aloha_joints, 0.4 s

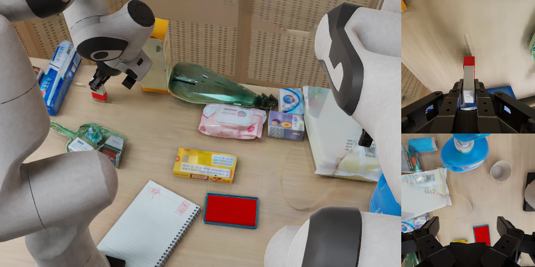R joints -1 -39 0 -154 0 113 44, 327 -254 309, -3 0 -100, -100 0 3, 85. L joints 35 20 -24 -134 70 142 5, 494 403 69, 6 49 -87, -99 14 1, 14. Camera -328 -112 1041, 59 16 -79, 27 -96 0
[0.606, 0.357, -0.416, -2.341, 1.228, 2.470, 0.081, 0.17, -0.017, -0.688, -0.003, -2.683, 0.003, 1.964, 0.767, 1.00]

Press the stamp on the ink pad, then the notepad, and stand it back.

[0.594, 0.396, -0.404, -2.325, 1.269, 2.475, 0.040, 0.00, -0.017, -0.688, -0.003, -2.683, 0.003, 1.964, 0.767, 1.00]
